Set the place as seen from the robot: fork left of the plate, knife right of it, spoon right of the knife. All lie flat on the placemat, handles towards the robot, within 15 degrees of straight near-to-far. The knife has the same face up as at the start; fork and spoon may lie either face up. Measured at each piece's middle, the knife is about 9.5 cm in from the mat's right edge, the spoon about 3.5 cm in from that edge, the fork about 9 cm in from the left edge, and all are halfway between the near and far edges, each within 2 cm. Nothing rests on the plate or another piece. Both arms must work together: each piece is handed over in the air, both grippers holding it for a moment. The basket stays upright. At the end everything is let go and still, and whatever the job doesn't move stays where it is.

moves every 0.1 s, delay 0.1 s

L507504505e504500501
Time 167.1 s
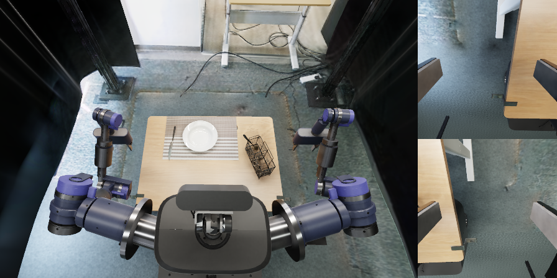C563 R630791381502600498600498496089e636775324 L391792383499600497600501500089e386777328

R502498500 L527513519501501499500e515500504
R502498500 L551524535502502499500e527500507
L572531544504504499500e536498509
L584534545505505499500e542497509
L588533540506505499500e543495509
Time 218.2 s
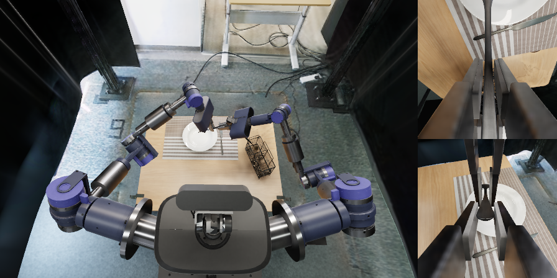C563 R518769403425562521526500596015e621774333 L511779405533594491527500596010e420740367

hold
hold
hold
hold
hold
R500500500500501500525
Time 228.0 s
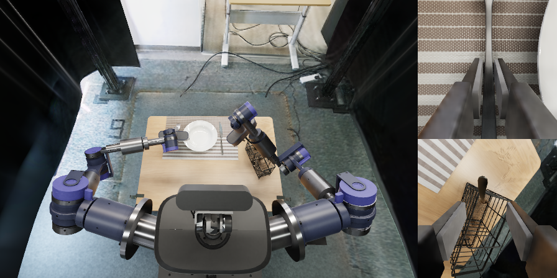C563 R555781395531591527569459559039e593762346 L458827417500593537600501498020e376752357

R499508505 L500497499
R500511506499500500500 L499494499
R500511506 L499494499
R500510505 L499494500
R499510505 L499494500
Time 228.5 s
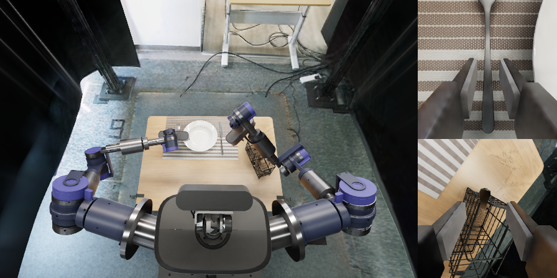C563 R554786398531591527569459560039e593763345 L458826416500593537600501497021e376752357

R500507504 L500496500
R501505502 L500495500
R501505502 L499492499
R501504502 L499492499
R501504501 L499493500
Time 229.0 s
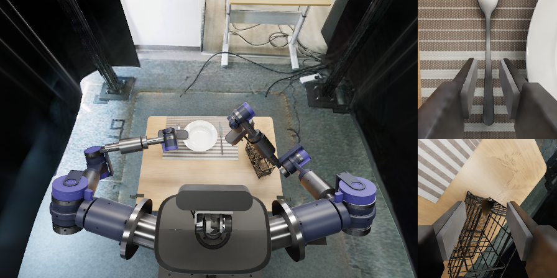C563 R554789399530591527569460560039e594764344 L458822416500593537600501497021e376751357

R501504501 L500494500
R501503502 L500494500
R501503501 L499495500
R501503501 L499495500
R501503501 L499496499
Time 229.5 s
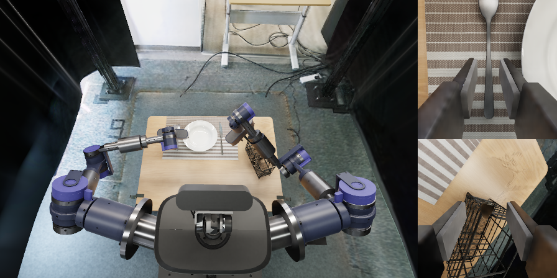C563 R554791400530591527569460560039e594764344 L458819415500593537600501497021e376750358

R501502501 L500496499
R501502501 L500497500
R501502501 L499497500
R501502500 L499497500
R501502500 L500497500
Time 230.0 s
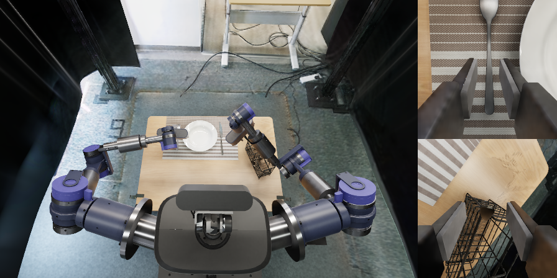C563 R555792400530591527569460560039e595765343 L458818415500593537600501497021e375750358

L500497500
R501501501 L500498500
R500502501 L499498500
R500502501 L499497500
L500497500
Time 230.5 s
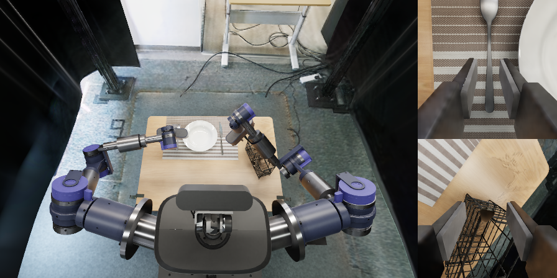C563 R555792401530591527569460560039e595765343 L458817415500593537600501497021e375750359

R501501500 L500497500
R501502501 L500497500
R501502501 L500497500
hold
hold
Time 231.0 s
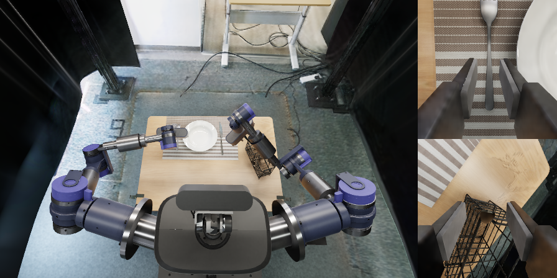C563 R555793401531591526569460560039e595765343 L458815415500593537600501497021e375749359

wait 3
R500500500500500501495
R500500500500500501495
R500500500499500500491
R500500500500500500491
R500500500500500500491
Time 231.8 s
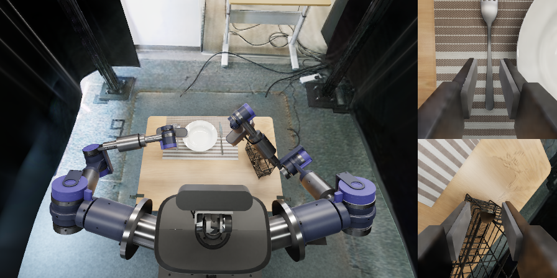C563 R555793401530592526569460560028e595765343 L458815415500593537600501497021e375749359

R500500500500500500491
R500500500500500500491
R500500500500500500491
R500500500500500500492
R500500500500500500493
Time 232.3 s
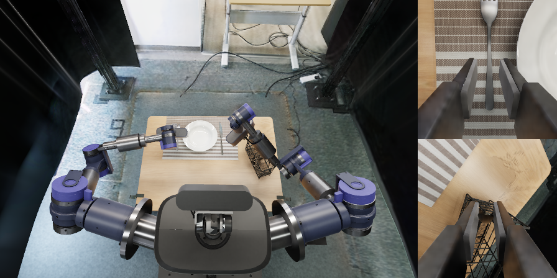C563 R555793401530592526569460560013e595765343 L458815415500593537600501497021e375749359

R500500500500500500495
R500500500500500500495
R500500500500500500506
hold
hold
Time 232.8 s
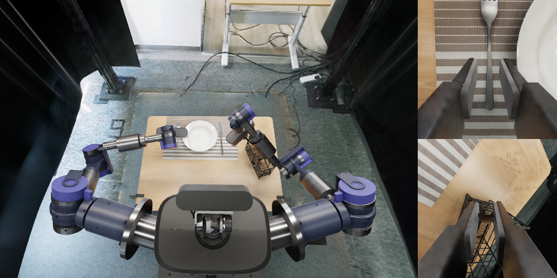C563 R555793401530592526569460560013e595765343 L458815415500593537600501497021e376749359

hold
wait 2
R502494500500500502500 L507493499498497499519
R504488500500500504500 L515487498497494498519
R506481500500500506500 L527477498497494497500
R508475500500500507500 L534471497497493497500
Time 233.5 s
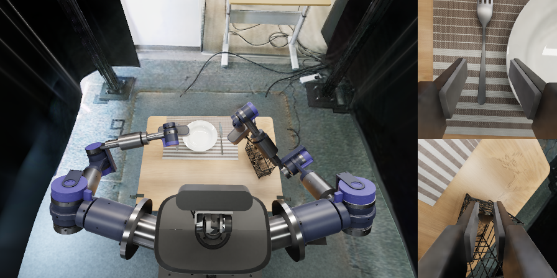C563 R556789401525593526571464560013e597765344 L463810414500594534600499505040e382748362

R510473501500500508500 L538468497497493497500
R509474501500500508500 L537469496497494497500
R509474501500500508500 L537468496497494497500
R509473500500500508500 L537468496497493498500e543491507
R510473500500500508500 L537468496497493498500e544490505
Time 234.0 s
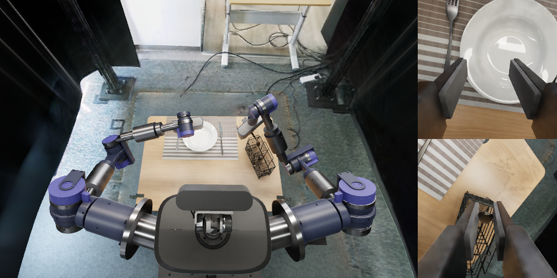C563 R561774400511596526576475560013e601762348 L482793412500596528598494519040e402742368

R509473501500500508500 L538469495496494497500
R509473501500500508500 L537468496497494497500
R509473500501500508500 L537468496497493497500
R508473500500502508500 L537468496497493497500
R507473501499504508500 L537468496497494498500
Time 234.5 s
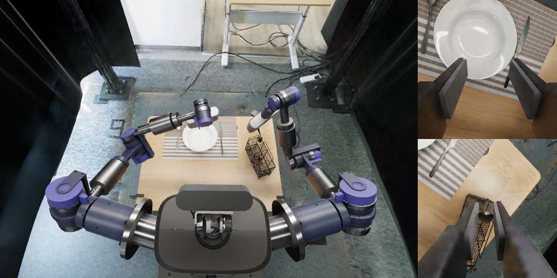C563 R566760400496597526579487559013e601758352 L502776410502598522594491533040e422734370

R502480501498510508500 L526477497497494498500
R496488500497515507500 L516485498497493497500
R492494500496517505500 L508493499497493497500
R491497500495517505500 L504497499497493497500
R491498500495517505500 L502498499496493498500
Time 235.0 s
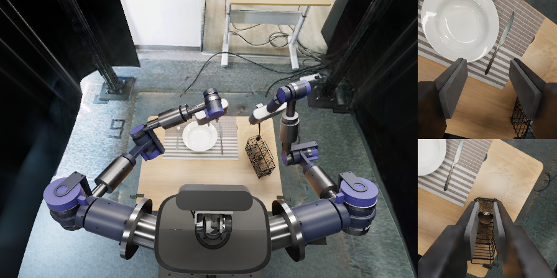C563 R565753401491597522593500536013e596754354 L510769409504599517588488546040e432727370

R490499500496517504500 L502498500496494498500e499493504
R490499500496516504500 L503498500497493497500e497493504
R490499500495517504500e487496499 L503498499497493497500
R490499500495517504500 L502499499497494498500
R490499500496516504500 L502498500497493498500
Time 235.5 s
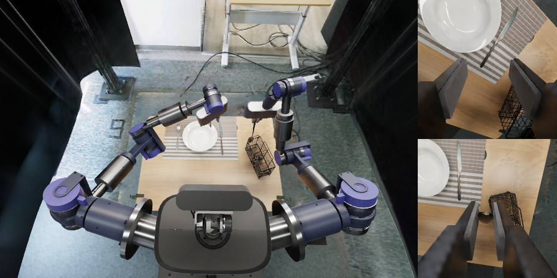C563 R560753401490598517600510502013e587752353 L512768408507599511581488558040e432725371

R490500499496517504500 L502498500496493497500
R490501500495517504500 L502498499496493497500
R490501500495517504500 L502498499497493498500e496494504
R490501500496517504500 L502499500497493498500e495493505
R490502500496517504500 L502498500497493497500
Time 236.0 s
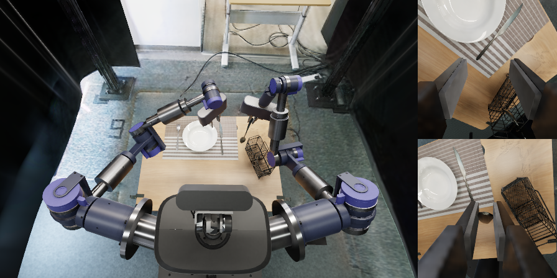C563 R555753401488598513593516468013e579750351 L513767407511599505572489569040e432724371

R490502500495517504500 L502498500497493497500
R490503499495516504500 L502499500497494498500
R494502499498509502500e490499494 L501499500498497499500e499497501
R494502500498509502500 L502499499498496498500
R492503500496515504500 L503498499497493498500
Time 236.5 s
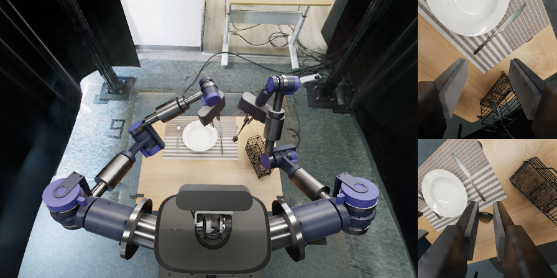C563 R551754402485598510581519444013e572749347 L514766407514599502563490577040e431723372

R490504500495517504500 L502498500497493498500
R490505500495517504500 L502498500497494497500
R490505500496517504500 L503499500496493497500
R490505500496517504500 L503499499496493498500e494496504
R490505499495517504500e499503496 L502498499497493498500e493495504
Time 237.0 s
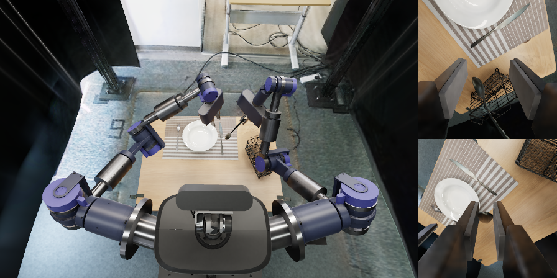C563 R546756402480598508555519419013e565748343 L516766407519598497552493585040e430723372

R490506499495516504500e502505498 L502497500497493497500
R491507501496516504500 L503498500497494497500
R491507500496516504500 L502498500497493498500
R491506499496515504500 L502498500497493498500
R494504500498508502500e509506502 L502499500498497498500
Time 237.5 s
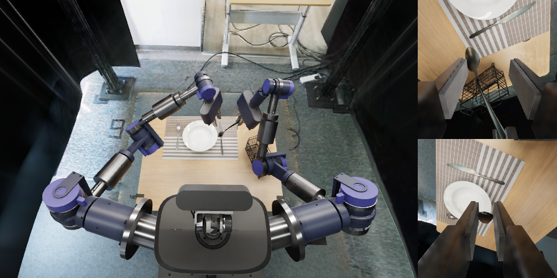C563 R541760402474596507525514404013e563749340 L517764407524597495539495592040e429723373

R495503500498507502500e513508505 L501500499498496498500
R496505501497510502500 L501499499497494498500e493499503
R497503500498506501500 L501500500498496499500e494496503
R496503500499506501500 L501499501498496499500
R495504500498509502500e509507501 L502499500497494498500
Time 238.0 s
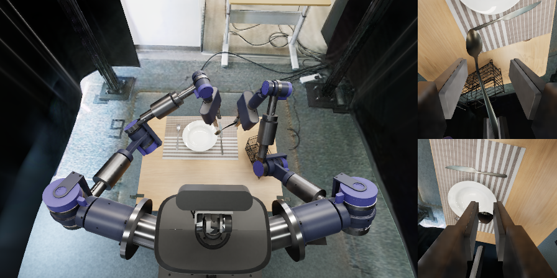C563 R539761402473596508511511401013e564751340 L518764407527596492532499595040e427723374

R497503499498505502500e515508506 L501499500499496498500
R499503501499504501500 L501499500
R497503501498507501500
R496503500498507502500 L501500499
R496503500498507502500e509506501 L501499499
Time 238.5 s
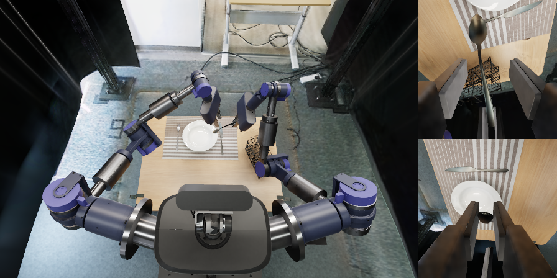C563 R537763402470595508499508400013e567752339 L518763407529595492528499596040e426724374

R496503499498506501500e513507504
R498502500499505501500 L501499500
R498503501499505501500
R498502500499504501500
R498502500499504501500e510505503 L501499500
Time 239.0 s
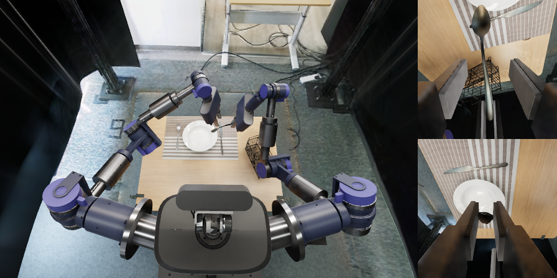C563 R535764402469595509488505401013e569754339 L518763407529595492528499596040e426723374

R498502500499504501500e513505505 Le498495503
R499501500500503500500 Le497495503
R498502500499503501500
hold
R499501501500502500500e510503505 L501500500
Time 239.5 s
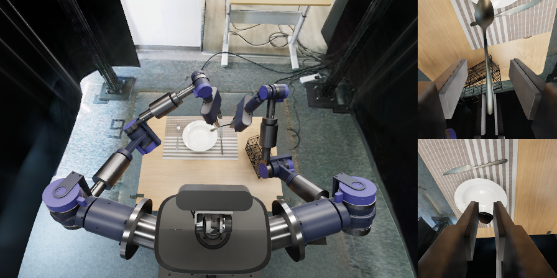C563 R534765402468594509482504402013e571756340 L519763406530595492528499596040e426723374

R499501500500503500500e512504505
R500502501499503501500 L501499500
R499501501499503501500
R498501500499503501500
R498502500499504501500e507503502 L501499500
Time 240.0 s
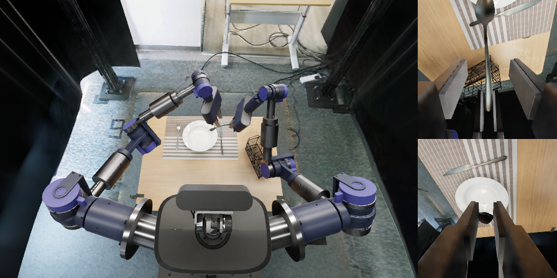C563 R533765403467594510476502403013e574757340 L519762407530595492528499596040e426722374

R498502500499504500500e510503504
hold
hold
hold
hold
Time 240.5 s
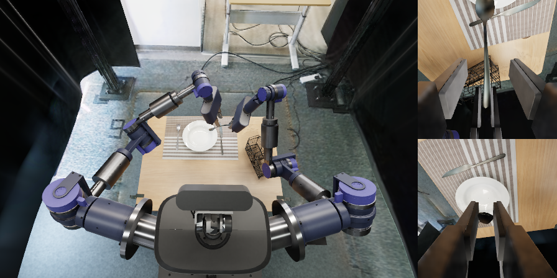C563 R532766402467594510473501404013e575757341 L519762407530595493528499596040e426722374

L501502500
L501504499
L501507499
L501509499
L501509499
L502507499
L502506499
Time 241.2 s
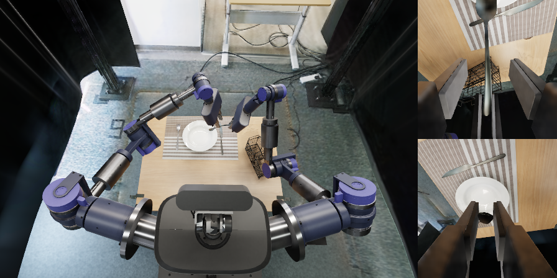C563 R532766402467594510473501404013e575757341 L520766406530595492528499596040e426724374

L501506499
L501506499
L501505499
L501504499
L501504500
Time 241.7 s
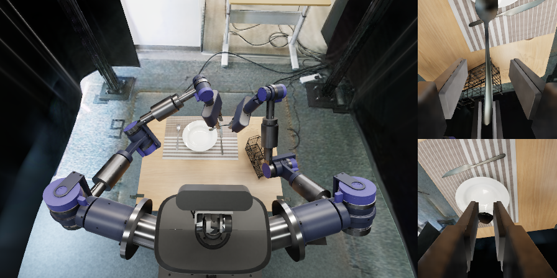C563 R532766402467594510473501404013e575757341 L520769406530595492528499596040e426725373

L501504500
L501504499
L500503499
L500503500
L501503500
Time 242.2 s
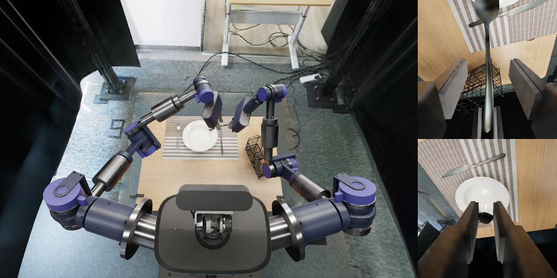C563 R532766402467594510473501404013e575757341 L520770406530595492528499596040e426726373

L501502499
L500502500e497497502
L500503500e497497502
L500503500
L501502500
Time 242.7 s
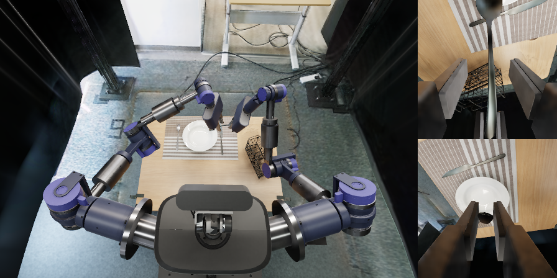C563 R532766402467594510473501404013e575757341 L521772405530595492528500596040e426726373

L501502499
L500502499
L500502500
L500502500
hold
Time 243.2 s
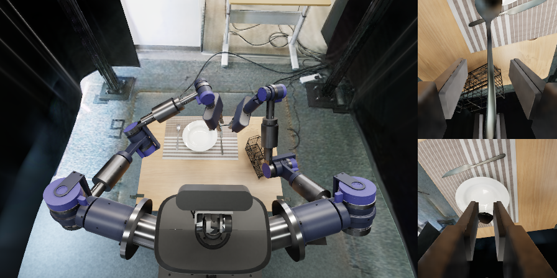C563 R532766402467594510473501404013e575757341 L521773405530595492528499596040e426726373

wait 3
L500500500499500500495
L500500500499500500495
L500500500500500500491
L500500500500500500491
L500500500500500500491
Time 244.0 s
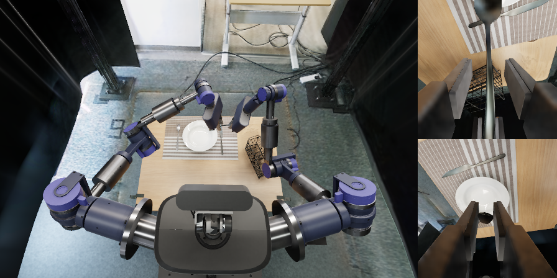C563 R532766402467594510473501404013e575757341 L521773406529595492528500596029e426726373

L500500500500500500491
L500500500500500500491
L500500500500500500491
L500500500500500500492
L500500500500500500493
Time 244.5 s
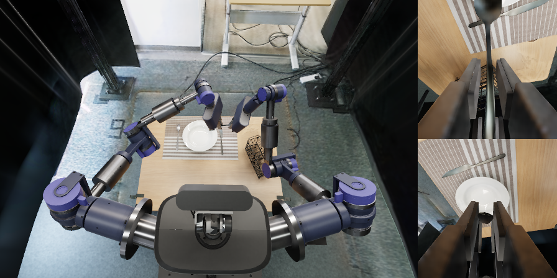C563 R532766402467594510473501404013e575757341 L521773406529595492528500596011e426726373

L500500500500500500495
L500500500500500500495
L500500500500500500495
L500500500500500500495
L500500500500500500506
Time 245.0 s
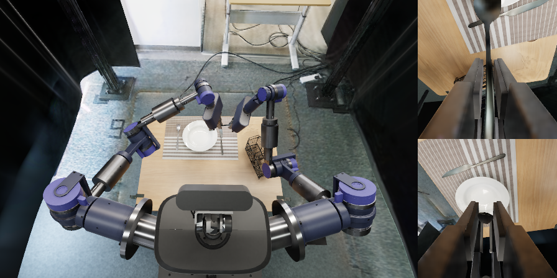C563 R532766402467594510473501404013e575757341 L521773406529595492528500596010e426726373

hold
hold
hold
hold
hold
R500500500500500500526
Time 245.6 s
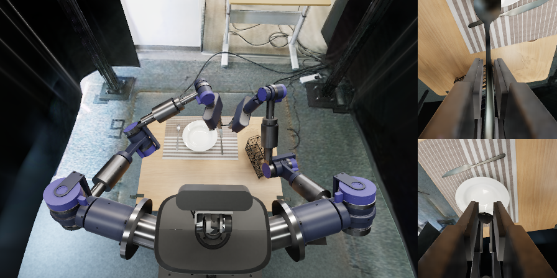C563 R532766402467594510473501404013e575757341 L521773406529595492528500596010e426726373

R500500500500500500526
R500500500500500500510
hold
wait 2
R502494499
R504488499
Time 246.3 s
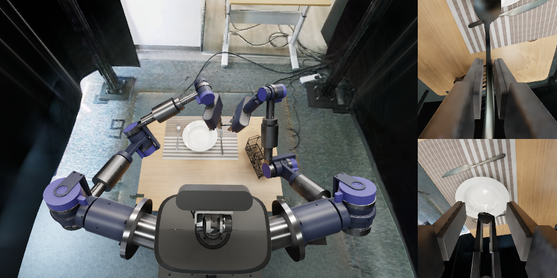C563 R533766402467594509473500404039e575757341 L521773406529595492528500596010e426726373

R504487499
R505487499501499501500
R506487500e510496512
R506487500500499500500e511494514
R506487500
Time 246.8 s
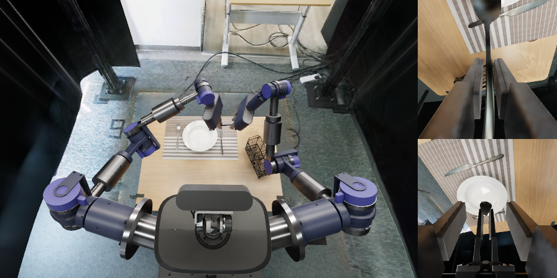C563 R535759401466594510474501403039e577755345 L521773406529595492528500596010e426726373

R504491500500499499500
R507495501501497499500 L501502501501502501500
R511497502501495499500 L503505501503504501500
R513500502501494499500 L504508502505506502500
R513502503501493499500 L505511503506509502500
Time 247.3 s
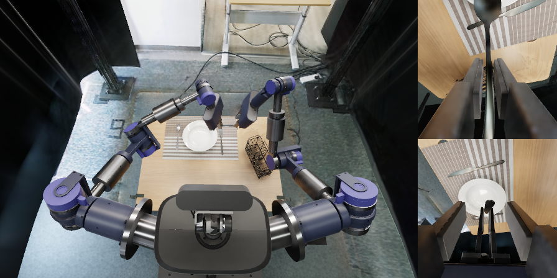C563 R540756402468594509481502402039e581753349 L522775406527596494533496594010e427726372

R512504503501493499500 L506511503506509502500
R512504503501494499500 L505511503506509503500
R512505503500494499500 L505511502506509503500e504495500
R512505502500493499500 L505512503506509503500e503495501
R512504503501493498500 L505511504507509503500
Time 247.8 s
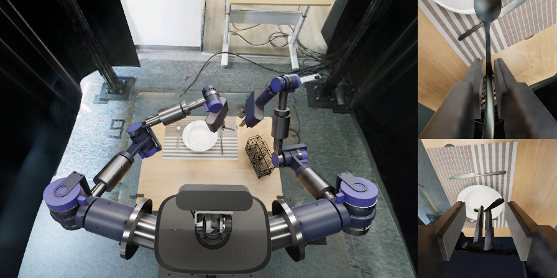C563 R546758404468595506494504400039e587753352 L525782408522597501550488586010e430725372

R512504503501494498500 L505511503507509502500
R512504503501494499500 L505511503506509502500
R512504503501493499500e517501505 L505512503506509503500
R512504503501493499500e517501505 L506511502507509503500
R513504503501493499500 L506511503507509503500
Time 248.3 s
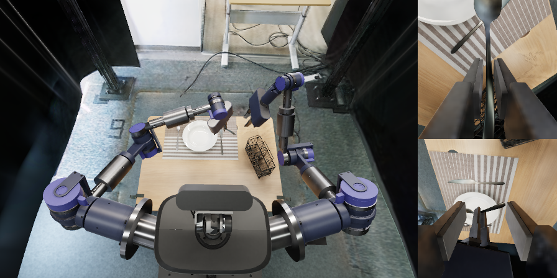C563 R553760405470595504507506400039e594754354 L527787410518598510565480574010e433725371

R512505502501494499500 L505512503506510503500
R512505503501494498500 L505512502506509502500
R512504503501493498500 L506511503506509502500e502498500
R512504503501493499500 L505511503506509503500e503496500
R512504503501494499500 L505511504507509503500
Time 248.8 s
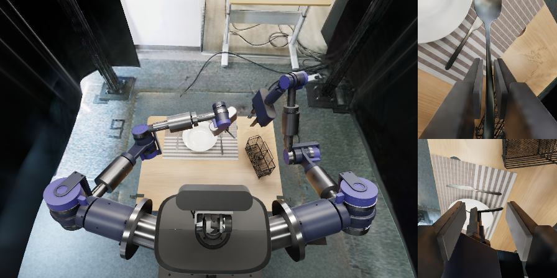C563 R559762406472596502520508402039e601754355 L530794411516597518578476558010e435725369

R512504503501494499500 L505511503507509503500
R512504503501493499500 L505511503506509502500
R512504503500493499500 L506512503506510502500
R512504503500494498500 L505512503506509503500
R512504503501494498500 L505511503506509503500
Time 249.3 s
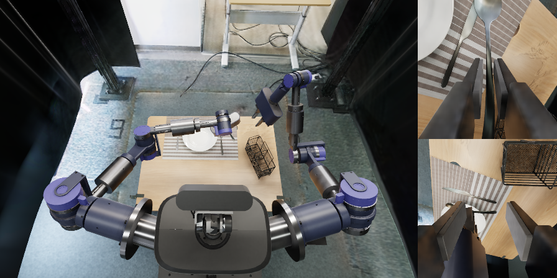C563 R566765408475597499532508406039e607754356 L533800413516595528588473540010e436726368

R513505502501493499500 L506511502507509503500
R512505502501493499500 L505511503507509502500
R512504503501494499500 L505512503506509502500e501499500
R512504503501494499500e517498503 L505512503506509503500e502498500
R513504503501493499500e517498503 L505512503506509503500
